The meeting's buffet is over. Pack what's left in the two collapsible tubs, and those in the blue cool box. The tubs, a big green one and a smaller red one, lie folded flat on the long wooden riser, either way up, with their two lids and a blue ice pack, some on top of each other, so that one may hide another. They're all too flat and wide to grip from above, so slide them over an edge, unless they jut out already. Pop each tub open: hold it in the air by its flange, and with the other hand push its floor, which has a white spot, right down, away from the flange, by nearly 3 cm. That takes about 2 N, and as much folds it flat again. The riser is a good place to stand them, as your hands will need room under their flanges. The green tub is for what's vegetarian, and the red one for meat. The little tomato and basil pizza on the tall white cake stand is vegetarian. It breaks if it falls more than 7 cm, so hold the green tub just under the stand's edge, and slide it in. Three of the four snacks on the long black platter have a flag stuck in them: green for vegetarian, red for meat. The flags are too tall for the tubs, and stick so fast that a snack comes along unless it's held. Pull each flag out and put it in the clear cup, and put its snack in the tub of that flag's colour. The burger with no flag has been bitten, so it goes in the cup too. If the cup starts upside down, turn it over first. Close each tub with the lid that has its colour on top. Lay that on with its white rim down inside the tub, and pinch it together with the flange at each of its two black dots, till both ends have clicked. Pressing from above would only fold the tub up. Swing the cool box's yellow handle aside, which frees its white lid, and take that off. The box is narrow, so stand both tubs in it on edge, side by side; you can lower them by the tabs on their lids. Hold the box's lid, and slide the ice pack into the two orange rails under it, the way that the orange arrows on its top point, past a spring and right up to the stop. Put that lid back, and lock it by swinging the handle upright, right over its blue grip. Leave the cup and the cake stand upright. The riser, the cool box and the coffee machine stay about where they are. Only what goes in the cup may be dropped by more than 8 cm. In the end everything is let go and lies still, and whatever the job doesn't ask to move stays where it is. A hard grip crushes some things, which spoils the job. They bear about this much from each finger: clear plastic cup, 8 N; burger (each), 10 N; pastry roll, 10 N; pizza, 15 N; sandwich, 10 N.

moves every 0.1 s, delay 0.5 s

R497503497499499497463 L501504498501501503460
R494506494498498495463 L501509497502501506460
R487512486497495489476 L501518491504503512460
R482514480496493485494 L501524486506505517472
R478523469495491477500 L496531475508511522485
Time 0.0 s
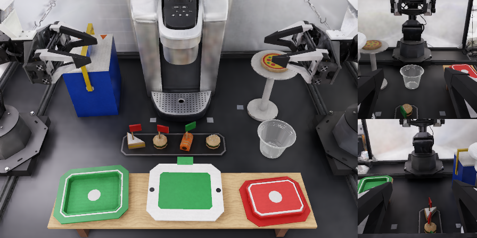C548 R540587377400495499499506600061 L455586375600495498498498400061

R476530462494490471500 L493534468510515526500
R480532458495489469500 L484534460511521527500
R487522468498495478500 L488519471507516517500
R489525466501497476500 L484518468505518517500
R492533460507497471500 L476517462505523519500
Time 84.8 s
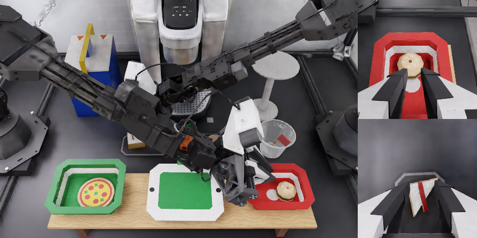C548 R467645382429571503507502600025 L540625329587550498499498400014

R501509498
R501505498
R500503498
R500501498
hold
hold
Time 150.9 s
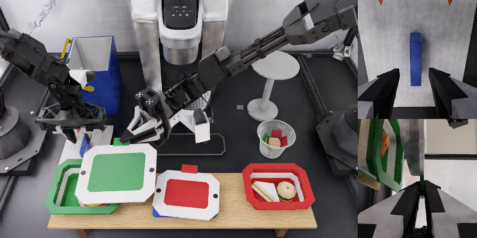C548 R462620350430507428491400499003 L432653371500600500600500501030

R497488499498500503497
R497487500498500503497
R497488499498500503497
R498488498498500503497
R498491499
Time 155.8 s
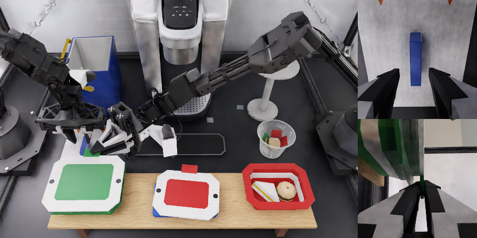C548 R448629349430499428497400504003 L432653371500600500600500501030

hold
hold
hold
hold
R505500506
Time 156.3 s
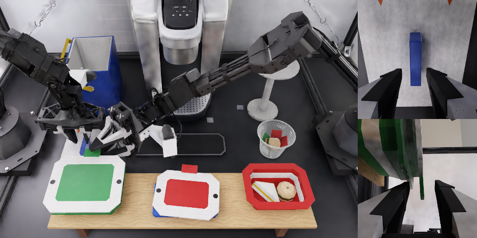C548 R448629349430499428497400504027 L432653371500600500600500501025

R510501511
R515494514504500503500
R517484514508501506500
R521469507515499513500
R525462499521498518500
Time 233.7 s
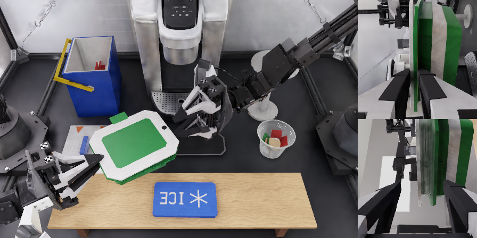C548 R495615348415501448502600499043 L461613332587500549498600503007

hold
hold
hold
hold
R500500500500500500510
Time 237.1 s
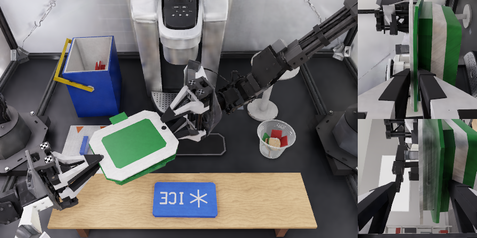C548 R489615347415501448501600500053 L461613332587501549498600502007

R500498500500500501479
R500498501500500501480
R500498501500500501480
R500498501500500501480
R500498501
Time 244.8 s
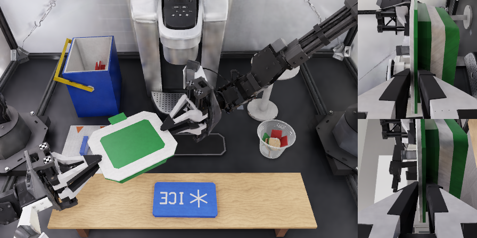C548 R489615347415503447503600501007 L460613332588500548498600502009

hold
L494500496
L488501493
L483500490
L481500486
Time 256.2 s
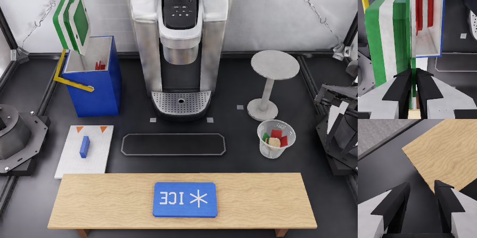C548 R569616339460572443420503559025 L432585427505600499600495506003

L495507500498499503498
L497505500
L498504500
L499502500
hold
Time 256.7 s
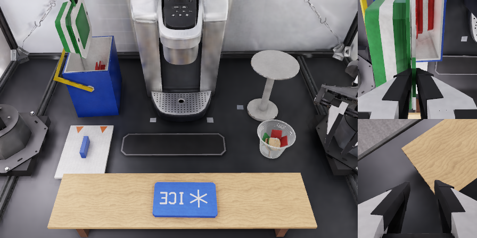C548 R569616339460572443420503560025 L432587427505600499600496506003

hold
hold
hold
L500504501
L501507502500499501498
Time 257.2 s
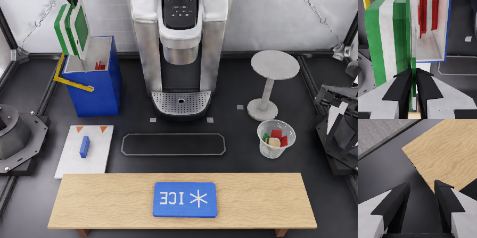C548 R569616339460572443420503560025 L431589427502600498600498506003

L502512502
L502516501500498501498
L502518500
L502519500
L501523500
L501527499
L501532499
L501533499
L501534499
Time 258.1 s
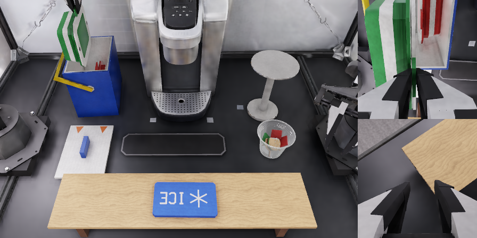C548 R569616339460572443420503560025 L431595428501600497600500508003

L501535499
L501535499
L501536499
L502536499
L501537499
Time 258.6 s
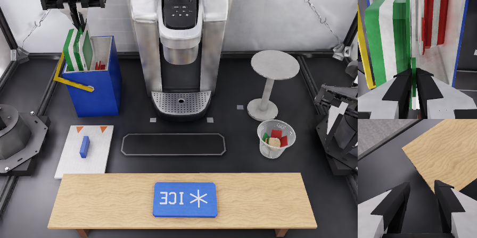C548 R569616339460572443420503560025 L431608428500600497600500509003

L501530499
L501522499
L501515499
L501511499
L501507499
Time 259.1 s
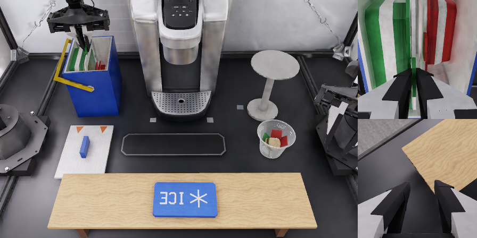C548 R569616339460572443420503560025 L431622428501600497600499509003

L502503499
hold
hold
hold
hold
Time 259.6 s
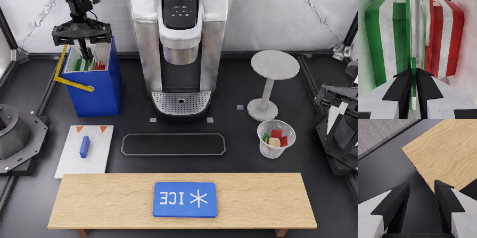C548 R569616339460572443420503560025 L431632428501600498600499509003

R497501500499503498500 L501501499501501500524
R494502500499506497500 L500501499500500500524
R487504499498514493500 L501493500500500500517
R481506498497520489500 L501487499
R472506497495528486500 L501473500
R465508498495534483500 L503462501
R458509497494540480500 L503459488502500498500
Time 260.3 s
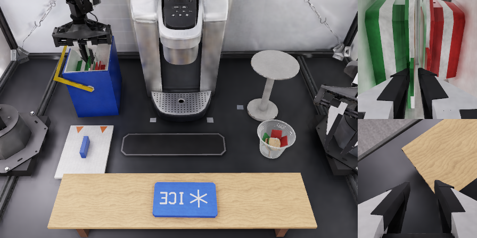C548 R568616339460572443421505561025 L431633428501600498600499509016

R455510497494543478500 L504461474502501498500
R453510497494544478500 L504472454502502498500
R453510497494544478500 L504482440502503498500
R453510497494545477500 L502505434501503499500
R453510499493545477500 L499523435501504500500
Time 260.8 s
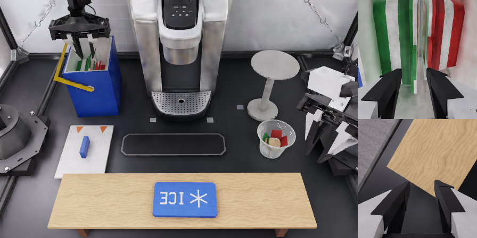C548 R560622338458579455458527587025 L430626426499600496600501509025

R452509500493546476500 L499540442501504500500
R453509499493546476500 L500549448501504500500
R454508489493546476500 L500554451501503501500
R455507480493546477500 L500554452501503501500
R460504471494540480500 L499550457501504501500
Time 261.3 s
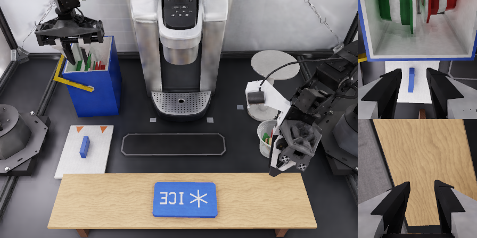C548 R544628334466590471530539587025 L432618407501600499600499508025

R465502466494534482500 L499546462501504501500
R473498468495525487500 L498534473
R479495471496520491500 L498524482
R487493476497511496500 L498513492
R493494480498504499500 L497507497
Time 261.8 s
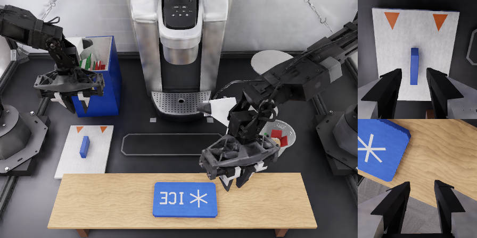C548 R525635328488597479592519535025 L432638383501600500600499505025

R496491488 L497504499
R498488495 L497503500
R497486500499500503500 L498503500
R497486501500500503500 L498502500
R497486501500500503500
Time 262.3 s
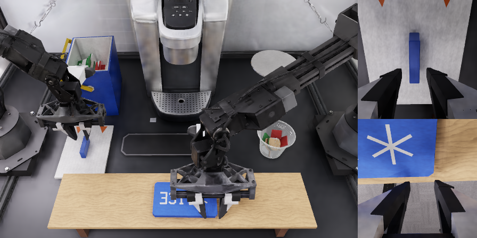C548 R513639313502597475600497494025 L433651372501600501600499502025

R498486501500500503500
R498487501499500503500
R498488500499500503500
R499491500
R500495500
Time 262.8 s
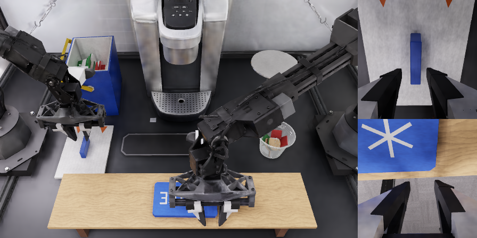C548 R513640311502597474600496494025 L432651372501600501600499502025

R500497500
hold
hold
hold
hold
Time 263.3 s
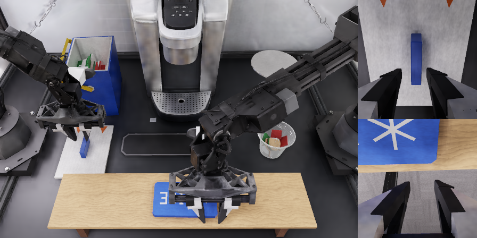C548 R513638311500597474600498494025 L432652372500600502600500502025

R500506499 L500506500499501500507
R500510498 L501512499499501499507
R501514498 L502519499
R502519498 L503522498499501499500
R503520499 L502520499
R504522501501500497500 L501516499
R504518501501500497500 L500509500
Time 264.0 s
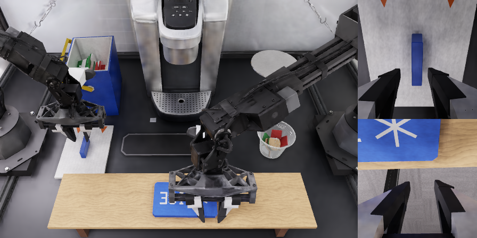C548 R512637311499596474600500494025 L432653372500600501600500502030

R504514501 L500504500
R504513506501499497500
R504512510501499497500
R504511514501499497500
R502510518
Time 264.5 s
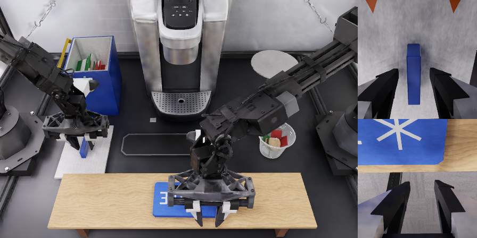C548 R512639310497596473600501493025 L433660371501600500600499501032

R500507521
R500504521
R501502520
R501503520
R501503520
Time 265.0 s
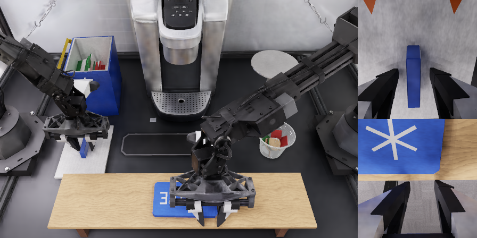C548 R513641311499596473600500495025 L433661371501600500600499501032

R502504520
R501503519
R502504518
R501503513
R501504509
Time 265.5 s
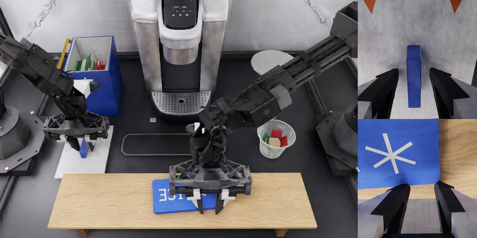C548 R513642318500597474600499495025 L433661371501600500600499500032

R502497505
R502490502
R500485504496499503500
R497482505492497507500
R496482511485493514500
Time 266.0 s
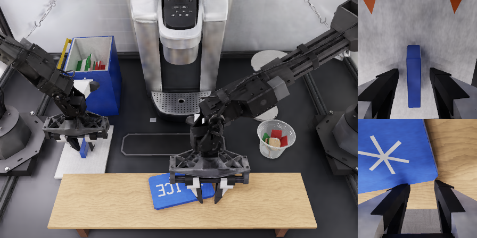C548 R512642324499597474600499495025 L433661371501600500600499500032

R497484515479491518500
R496483519474490522500
R495482521472490524500
R500480526476487529500
R503479532480485532500
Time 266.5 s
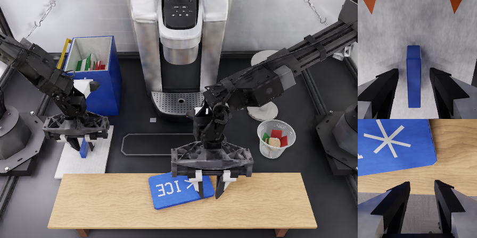C548 R513637324497595470600503498025 L433661371501600500600499501032

R504486536485482536500
R504496538488479538500
R498518534487478536500
R492538529485476532500
R490547523484477526500
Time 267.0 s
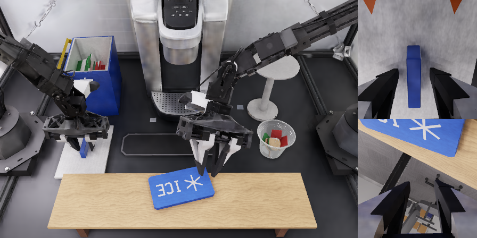C548 R512628332477573436590541515025 L433661371501600500600499501032

R488543520485479523500
R489534516488484518500
R492528513490488514500
R497518504493493508500
R501512497496496504500
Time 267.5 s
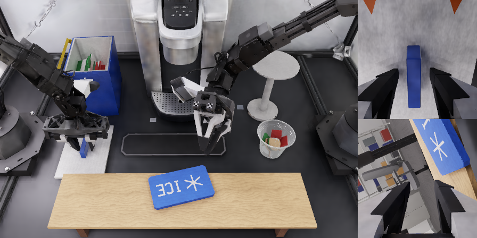C548 R512630347471543415541586529025 L433661371501600500600499501032

R502507497497499502500
R501505498
R501504498
R501505499
R501504498
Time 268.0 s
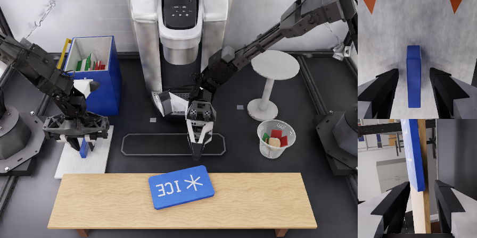C548 R508644353485523404509597522025 L433661371501600500600499501032

R501504498
R501504499
R501503500
hold
hold
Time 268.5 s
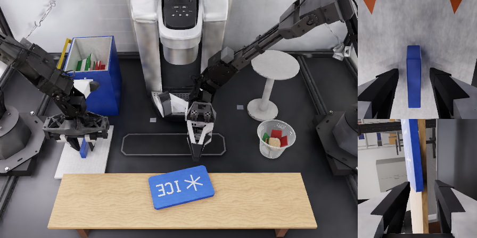C548 R508644353485523404507597522025 L433661371501600500600499501032

hold
hold
R501495498502502498500 L500500500500500500468
R500489495503503497500 L500500500500500500468
R499473491506508494500 L500500500500500500482
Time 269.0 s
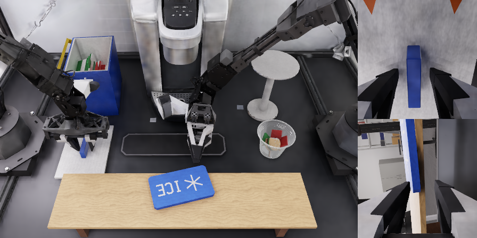C548 R508645352485521403507598520025 L433661371501600500600499501032

R497459486509511493500 L500500500500500500489
R498449480514517487500 L500500500500500500489
R499445475518520482500 L500500500500500500489
R502453475522522477500 L500495500
R504463476524521474500 L500489500
R506477479525521472500 L501480500
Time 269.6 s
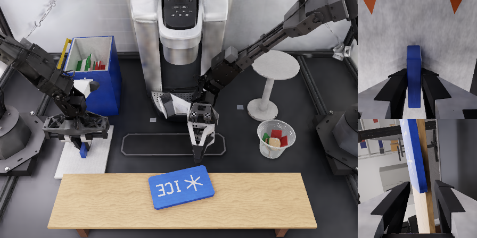C548 R509644351482524405514597522025 L433661371501600500600499501012

R504482482526519472500 L503474500
R502491483526518472500 L505475500
R501499484526517472500 L506478499
R500518483525515474500 L506485499
R500534483524514475500 L507491499
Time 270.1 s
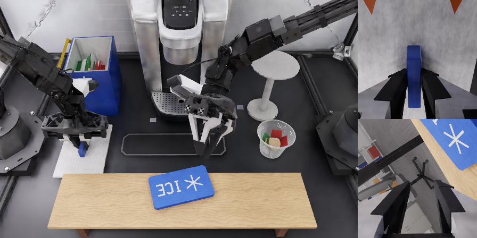C548 R511623339472560425560572535025 L432660371500600500600500501012

R499537485520511481500 L507495499
R497533487516509485500 L507495499
R497521488510505492500 L507495499
R496512487505503498500 L506496499
R495503491502502502500 L505497500
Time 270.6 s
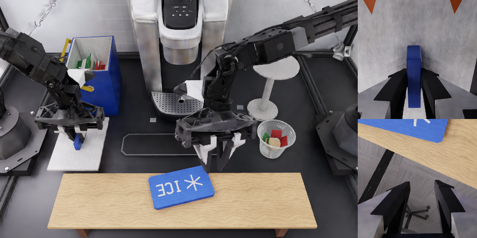C548 R515624329494591458593520530025 L431653371499600500600501501012

R494499495501502503500 L503498500
R493497499501501503500
R493498501
R493497501
R493497501
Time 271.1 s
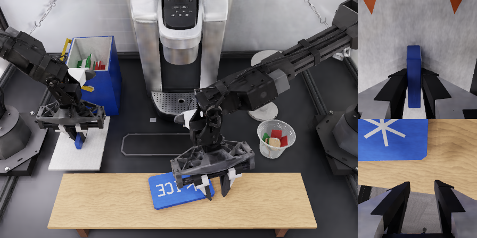C548 R517636323510596474597496523025 L432652371500600500600500501012

R494498500
R496498500
R498499500
hold
hold
